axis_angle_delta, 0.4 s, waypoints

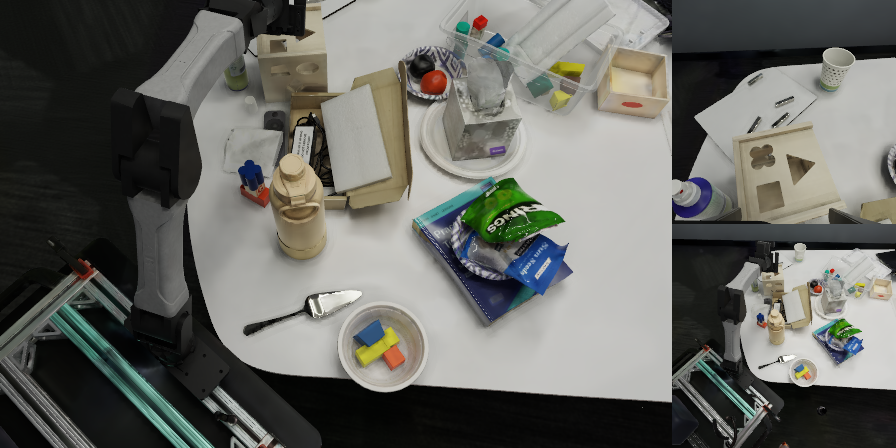R 535 240 233, 71 42 -56, 53 -85 2, 74. Camera 20 -348 978, 32 29 -90, 65 -76 -1

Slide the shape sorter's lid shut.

position: 0.1 0.0 0.2; rotation: 0.01 -0.83 -0.56 0.7; gripper: 7.4
